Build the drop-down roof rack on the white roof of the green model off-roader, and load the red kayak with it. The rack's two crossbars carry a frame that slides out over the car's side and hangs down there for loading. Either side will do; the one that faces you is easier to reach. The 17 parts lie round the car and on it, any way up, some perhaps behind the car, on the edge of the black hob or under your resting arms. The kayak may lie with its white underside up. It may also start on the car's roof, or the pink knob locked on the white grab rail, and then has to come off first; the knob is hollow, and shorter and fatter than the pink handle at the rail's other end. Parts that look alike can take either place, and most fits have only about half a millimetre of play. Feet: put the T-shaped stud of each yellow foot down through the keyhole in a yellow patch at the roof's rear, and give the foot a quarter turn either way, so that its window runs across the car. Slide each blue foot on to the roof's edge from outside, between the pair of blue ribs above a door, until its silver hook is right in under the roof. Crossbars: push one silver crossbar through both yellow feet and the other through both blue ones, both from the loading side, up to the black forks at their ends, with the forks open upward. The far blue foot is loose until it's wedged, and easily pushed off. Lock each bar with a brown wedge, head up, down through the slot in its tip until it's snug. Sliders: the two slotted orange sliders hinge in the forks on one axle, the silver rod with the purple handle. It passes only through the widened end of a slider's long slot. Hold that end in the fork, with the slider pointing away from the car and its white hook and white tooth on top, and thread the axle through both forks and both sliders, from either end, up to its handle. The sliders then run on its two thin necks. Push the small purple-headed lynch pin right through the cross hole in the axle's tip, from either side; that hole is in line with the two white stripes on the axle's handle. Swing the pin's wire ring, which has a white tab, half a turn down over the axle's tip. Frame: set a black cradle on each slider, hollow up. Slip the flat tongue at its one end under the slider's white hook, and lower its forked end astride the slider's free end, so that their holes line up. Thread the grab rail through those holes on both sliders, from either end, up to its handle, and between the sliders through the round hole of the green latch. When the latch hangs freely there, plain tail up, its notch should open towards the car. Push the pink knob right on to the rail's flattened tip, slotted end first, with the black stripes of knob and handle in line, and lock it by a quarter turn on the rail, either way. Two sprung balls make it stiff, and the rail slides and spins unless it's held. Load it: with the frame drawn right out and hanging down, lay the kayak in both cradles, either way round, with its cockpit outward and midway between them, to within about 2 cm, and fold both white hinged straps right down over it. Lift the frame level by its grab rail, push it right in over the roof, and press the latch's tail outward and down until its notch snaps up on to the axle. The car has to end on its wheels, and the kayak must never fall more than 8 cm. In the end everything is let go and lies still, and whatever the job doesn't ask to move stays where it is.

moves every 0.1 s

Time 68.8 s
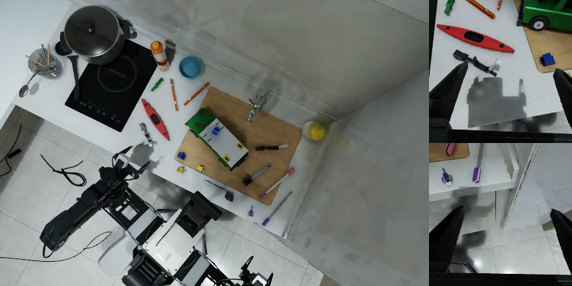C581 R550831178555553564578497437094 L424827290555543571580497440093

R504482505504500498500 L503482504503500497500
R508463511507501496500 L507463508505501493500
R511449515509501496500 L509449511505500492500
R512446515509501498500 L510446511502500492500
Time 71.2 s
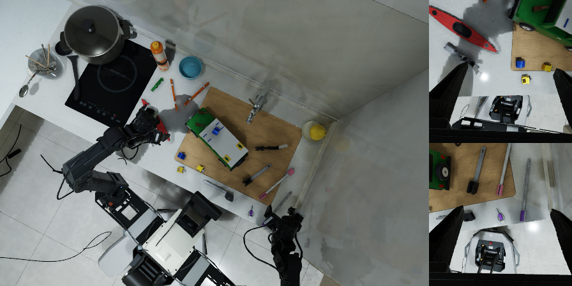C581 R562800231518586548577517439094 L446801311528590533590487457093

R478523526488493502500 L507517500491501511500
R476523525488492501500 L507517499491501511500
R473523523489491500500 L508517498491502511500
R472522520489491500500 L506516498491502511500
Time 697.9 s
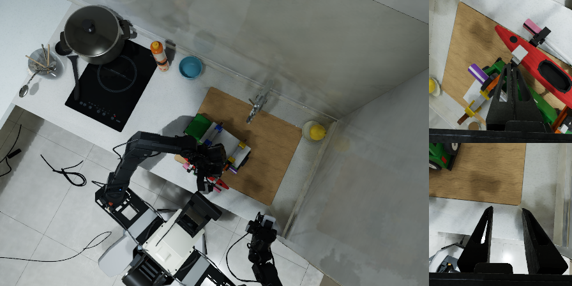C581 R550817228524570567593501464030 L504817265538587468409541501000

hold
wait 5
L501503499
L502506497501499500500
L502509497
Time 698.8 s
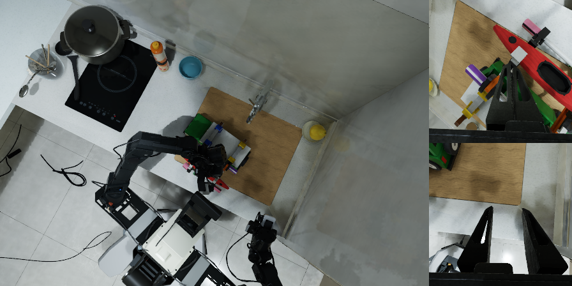C581 R550817228524570567593501464030 L504818265538587468408540500000

L503509496
L499507493
L495505490
L493505489
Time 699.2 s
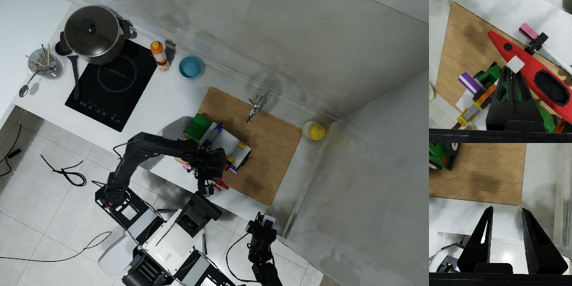C581 R550817228524570567593501464030 L504822263537587469408539500000

L493504490
L492507491
L493509492
L494511494
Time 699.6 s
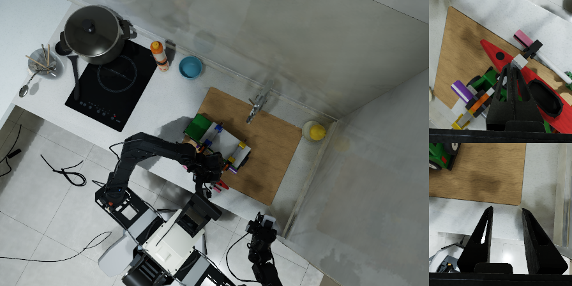C581 R550817228524570567593501464030 L502825260538587469408540500000

L495512495
L496513497
L498514498
L499510499
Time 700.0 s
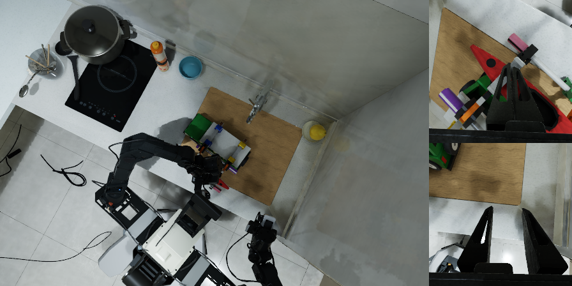C581 R550817228524570567593501464030 L501829258538587468408540499000

L499508501
L501508502
L501509502
L501507501
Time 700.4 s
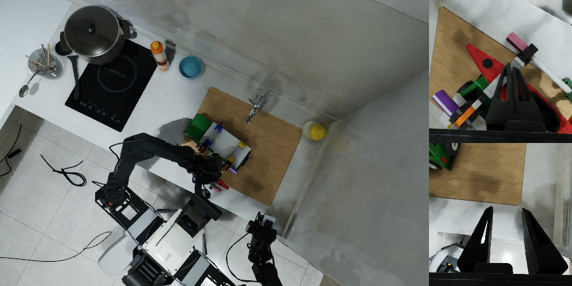C581 R550817228524570567593501464030 L501832259538587468408540499000

L501507502
L502507503
L502508504
L501506502
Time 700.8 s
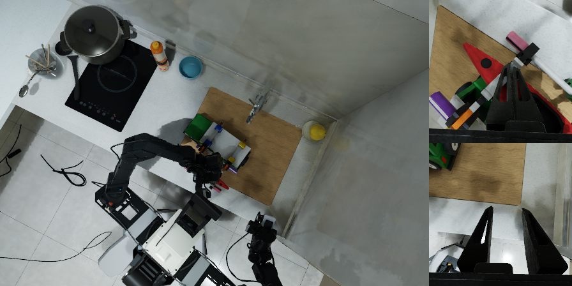C581 R550817228524570567593501464030 L502833260538587468408540500000

L500504501
L500503501
L500503501
L500503501
L500503502
L500503501
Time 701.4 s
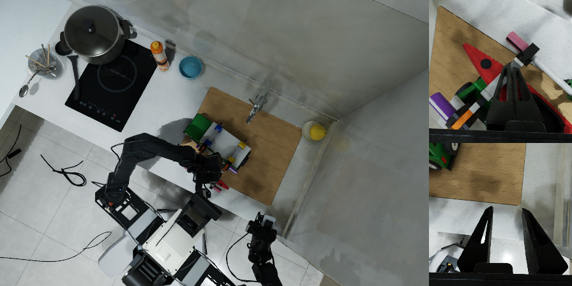C581 R550817228524570567593501464030 L502833259538587468409540500000

L500503501
L500502501
L499502501
L499502501
L499502501
L500502501
L499502501
L499502501
L499502501
L498497501
L496492501
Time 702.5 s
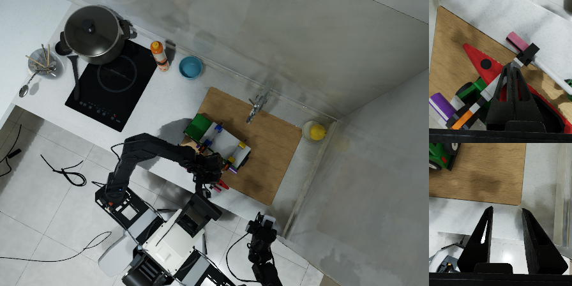C581 R550817228524570567593501464030 L502834259538587468408540500000

L495488502
L495485503
L497487501
L500488499498500497500
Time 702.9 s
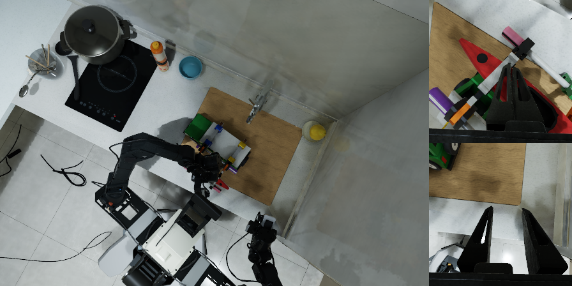C581 R550817228524570567593501464030 L500832261536588470408538501000

L500491498498500498500
L501491498
L501492498
L501492497
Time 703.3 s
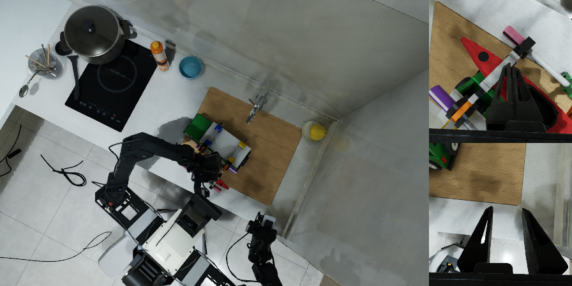C581 R550817228524570567593501464030 L500832261537588470408539501000

L500494498
L500496498
L500497499
hold
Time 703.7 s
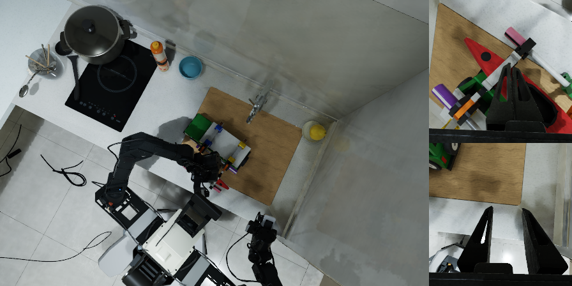C581 R550817228524570567593501464030 L500830261538587469408540500000

hold
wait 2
L489493504501495499526
L478485509502491498526
L475484510503487497517
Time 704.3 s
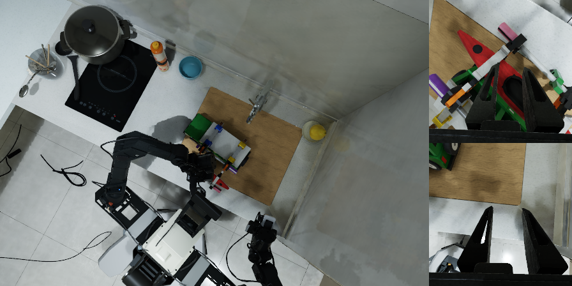C581 R550817228524570567593501464030 L495828262540588474408539493024

L479486510503483496500
L481493506503483496500
L483497504503484496500
L486501502503484497500
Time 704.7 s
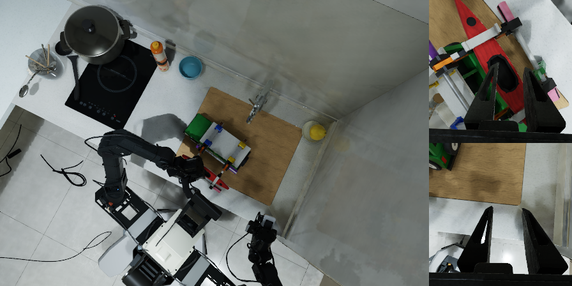C581 R550817228524570567593501464030 L488826265548587489415543472025

L489503501504484497500
L491506498504484497500
L492509497503484497500
L493511496503485498500
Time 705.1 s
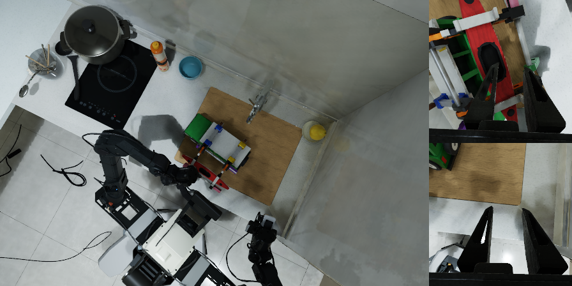C581 R550817228524570567593501464030 L485828265552585506426549453025

L494513496503484498500
L498516494504484498500
L499520493504485500500
L502523491503488500500
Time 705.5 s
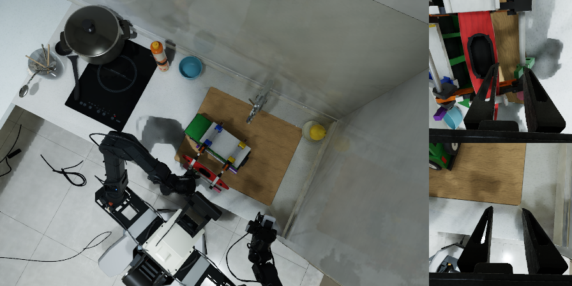C581 R550817228524570567593501464030 L484833265552583523442553438025

L505522491503490500500
L504520492503492501500
L503515493502495501500
L504513494502498501500
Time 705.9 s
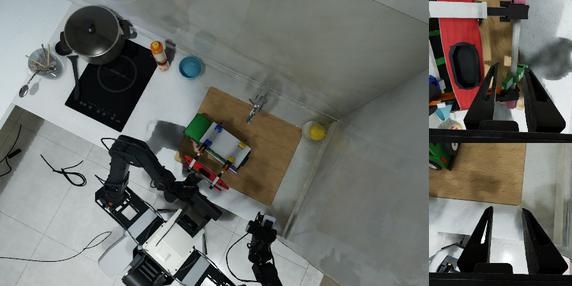C581 R550817228524570567593501464030 L486839262549582530449555434025

L505510496501499501500
L504510497501498501500
L504509498
L504509499501498501500
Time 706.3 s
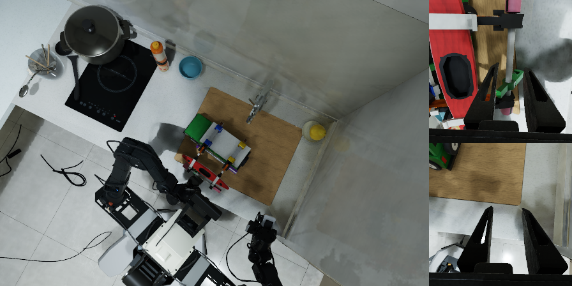C581 R550817228524570567593501464030 L487842261548582531450555433025

L504508499
L504507499501498500500
L503504500
L501503501
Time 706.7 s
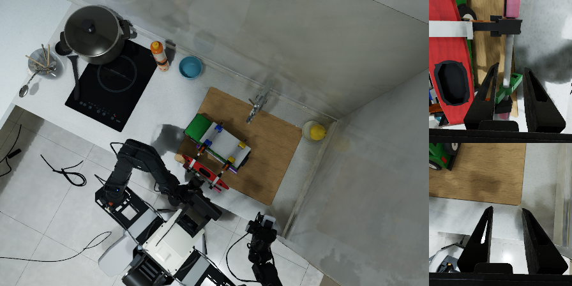C581 R550817228524570567593501464030 L488843260548581532451556433025

L500502501
L500502501
L500502501
L500501501
hold
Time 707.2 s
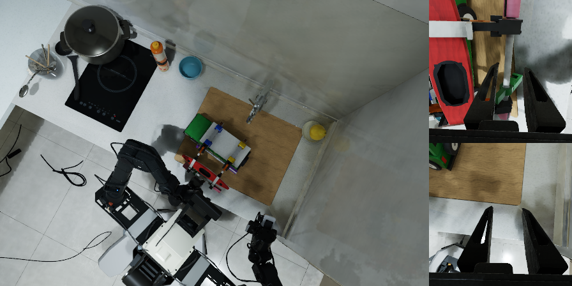C581 R550817228524570567593501464030 L489844260548581533452556433025

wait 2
L503508503
L506514505501501501500
L505515504
L504513503
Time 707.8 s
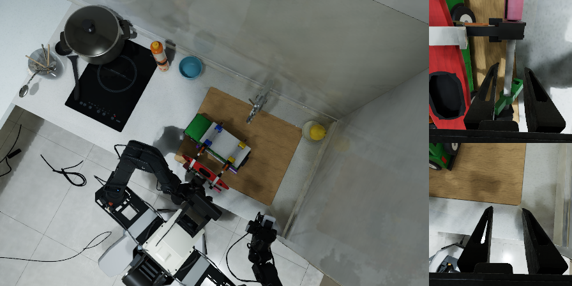C581 R550817228524570567593501464030 L490847262548581534452556433025

L504511502
L504509502
L503508502
L502506501
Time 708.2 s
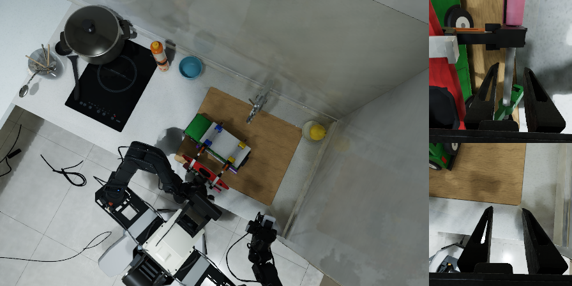C581 R550817228524570567593501464030 L492851263548581534451556433025

L502506501
L503506501
L503506502
L501504501500501501475
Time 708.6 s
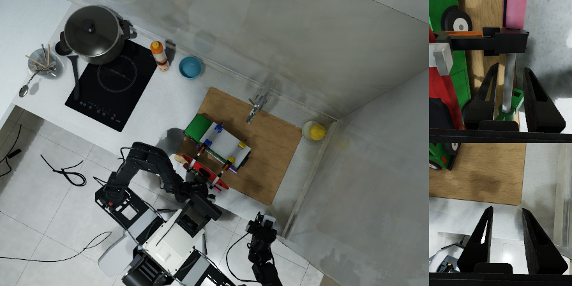C581 R550817228524570567593501464030 L493853264547581534451556433018

L500502500500501501475
L500500499500501500489
L500500500500500500491
L500500500500501500491
L501500500500501500491
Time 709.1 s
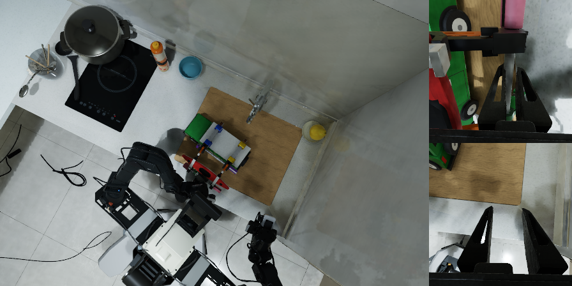C581 R550817228524570567593501464030 L493853264547581533451556433009

hold
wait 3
L497494496498500501491
L494488492496500502491
L493479487494500504491
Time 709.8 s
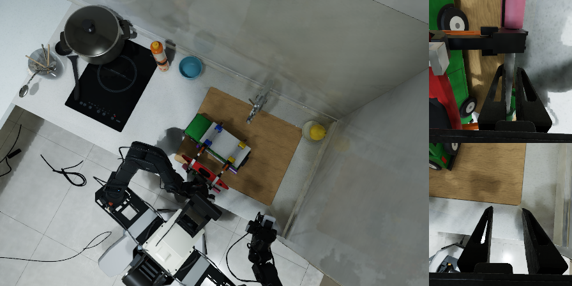C581 R550817228524570567593501464030 L492852263545583532450553432009

L493472485493500504491
L496468488492501504491
L498466491492501503491
L502464496491499503491
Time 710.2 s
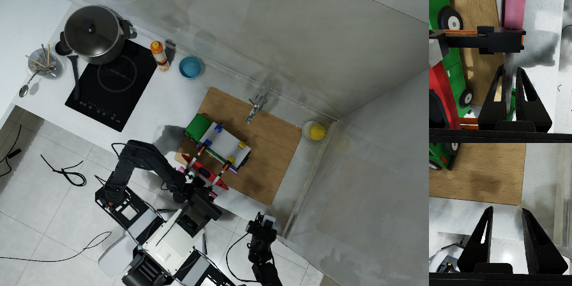C581 R550817228524570567593501464030 L488841258536591521444539427009

L504463499490499504491
L508466506490498505491
L510470509490498505491
L510481510495497502491
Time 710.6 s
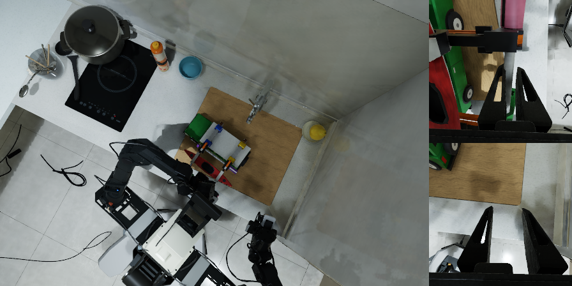C581 R550817228524570567593501464030 L490831259529595508441525423009

L509492509
L506498506
L504498505
L503498503
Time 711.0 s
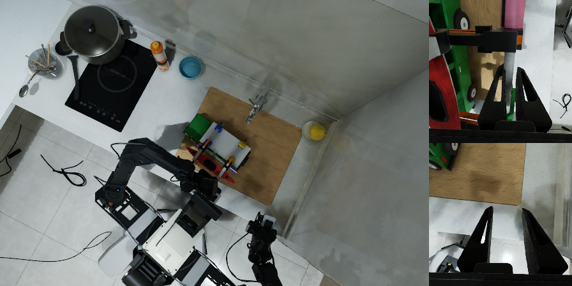C581 R550817228524570567593501464030 L492829261528596508442524422009

L502498502
L501498501
L501498500
L501498500
L501498500
L501498501
L501498501
hold
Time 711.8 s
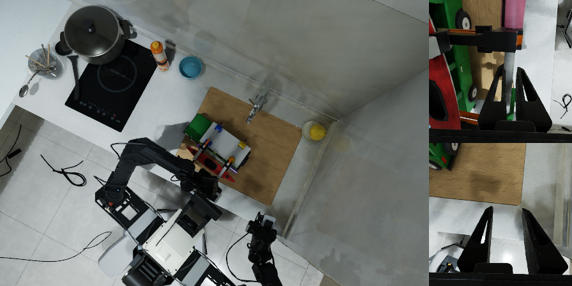C581 R550817228524570567593501464030 L493829262528596508442524422009

hold
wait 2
L503499506499501500491
L507498511
L511498517
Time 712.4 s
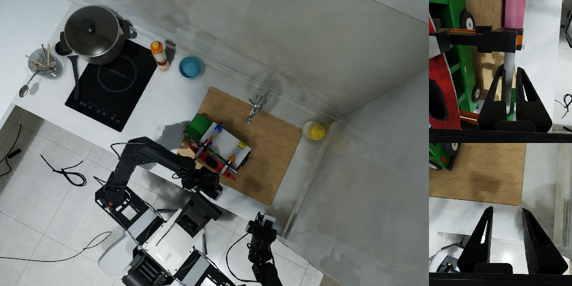C581 R550817228524570567593501464030 L494828265529596507442524422009

L513499518
L513501518
L512502516
L508502510
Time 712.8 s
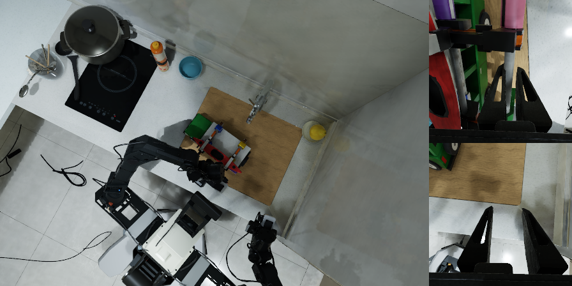C581 R550817228524570567593501464030 L499828271529595508443524422009

L507502508
L506502507
L506502508
L505502507
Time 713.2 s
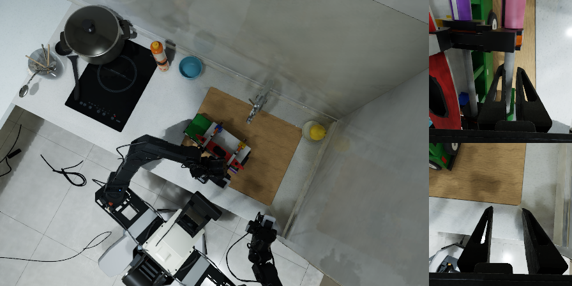C581 R550817228524570567593501464030 L502828275529595508442524422009

L504502504
L504502504
L504502504
L505502506
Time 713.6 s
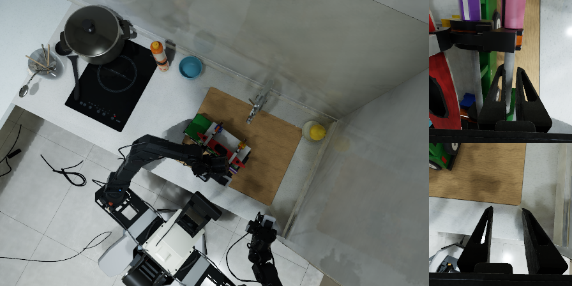C581 R550817228524570567593501464030 L503828276529595508442524422009

L503502504
L502502502
L501501501
L501501501
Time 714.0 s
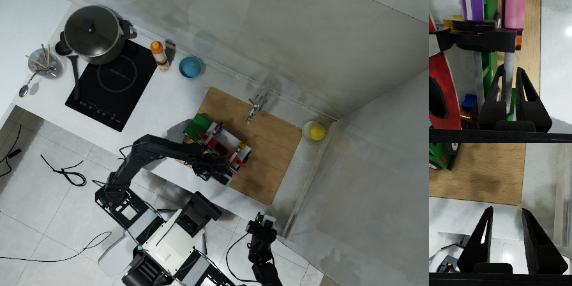C581 R550817228524570567593501464030 L503828277528596507442523422009

L501501501
L501501501
L501501501
L501501501
hold
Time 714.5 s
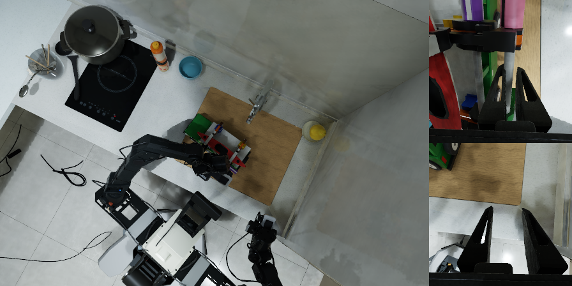C581 R550817228524570567593501464030 L503828277528596507442523422009

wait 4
L500501500
L499501500500500501515
L499500500500500500515
L499500500500500500511
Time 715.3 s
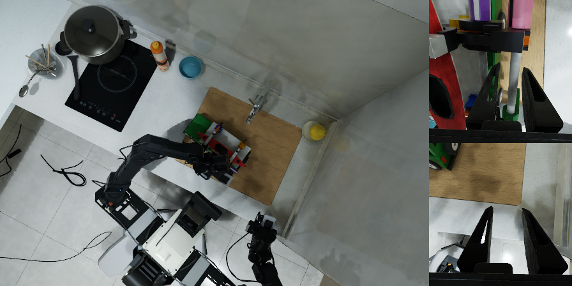C581 R550817228524570567593501464030 L504828278529595508442525422022

L497501496
L496502496
L496502496
L497501496
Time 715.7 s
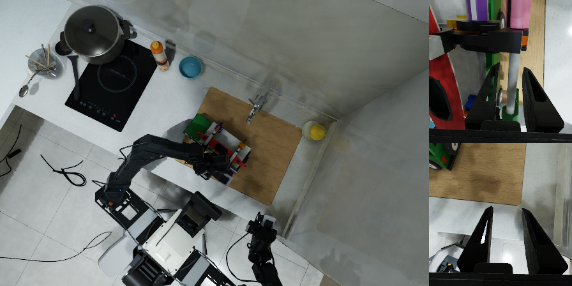C581 R550817228524570567593501464030 L504828278529595508442525423023

L495489497
L493478497
L493469499499506496500
L492467502498513493500
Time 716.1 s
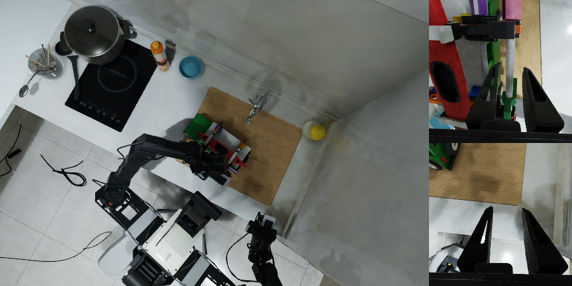C581 R550817228524570567593501464030 L501821277530595506437524426023

L491474508498515492500
L492480512498515490500
L492488513498514490476
L491490512498514491476
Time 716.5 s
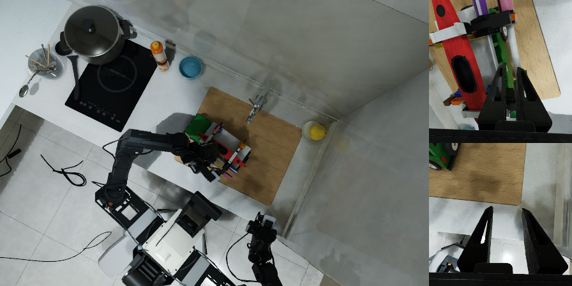C581 R550817228524570567593501464030 L499815280542591493424531443005

L491492512499514491491
L492494512499514491500
L492496512499515491500
L493497512499515492500
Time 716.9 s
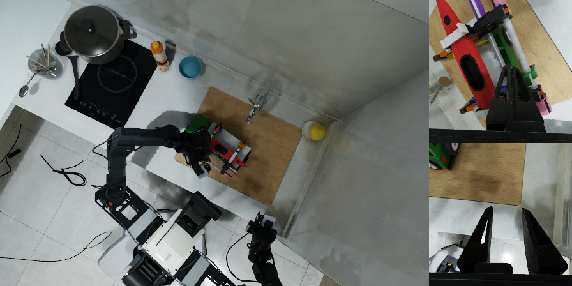C581 R550817228524570567593501464030 L496813283550584480417540462000

L492499512499514492500
L492501511498514492500
L492503512499514493500
L493505512499514493500
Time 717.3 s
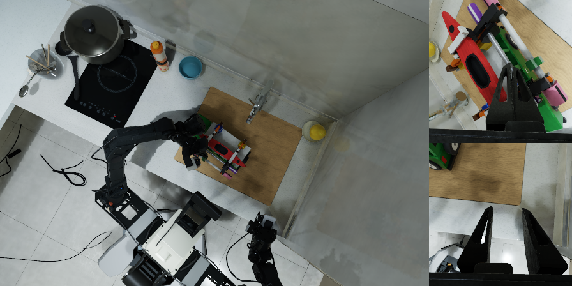C581 R550817228524570567593501464030 L494812287554577466416551481000

L493507511498515494500
L493509510498513495500
L496509507499508498500
L497509505499505499500
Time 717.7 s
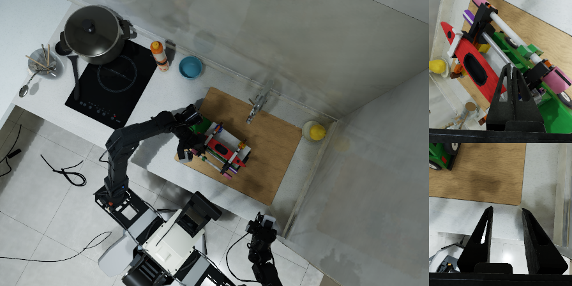C581 R550817228524570567593501464030 L492814290554573457418557494000

L498507503499506498500
L497509504499506498500
L498509503498505498500
L498509503498505499500
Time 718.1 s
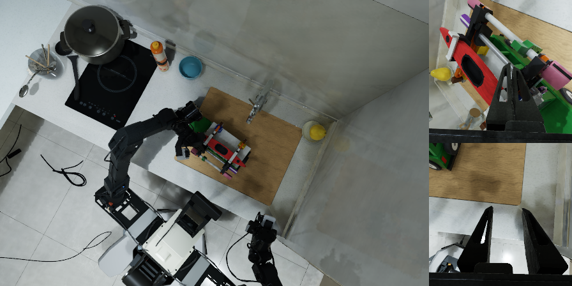C581 R550817228524570567593501464030 L491816291553570452421561500000

L498506502499503500500
L500504501
hold
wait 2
L503505497
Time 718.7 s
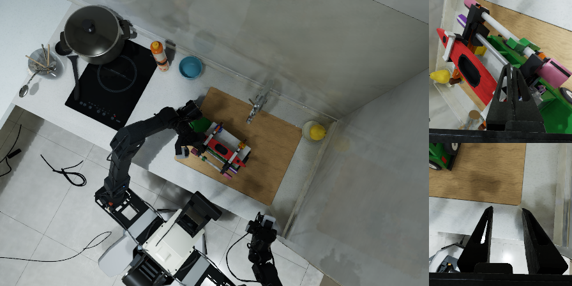C581 R550817228524570567593501464030 L491818292552569450421561502000

L505508494
L506509493499500501500
L506509492
L506509493
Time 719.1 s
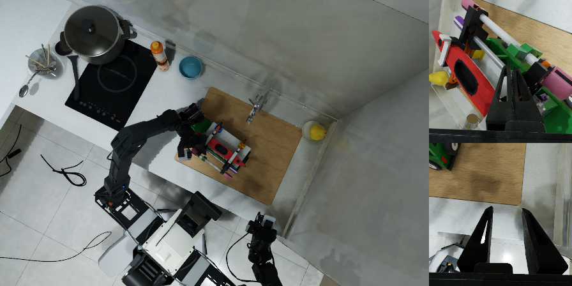C581 R550817228524570567593501464030 L493821289552569450420560501000

L506509493500501501500
L501503492504501498500
L497497491508501495500
L493493490509500493500
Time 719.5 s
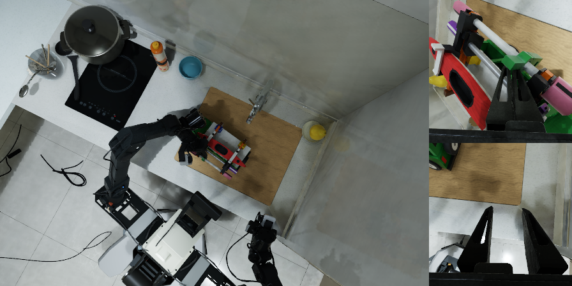C581 R550817228524570567593501464030 L493823287552571453421561505000

L493491490510500491500
L492494490510501491500
L491496489510501491500
L492499490510500491500
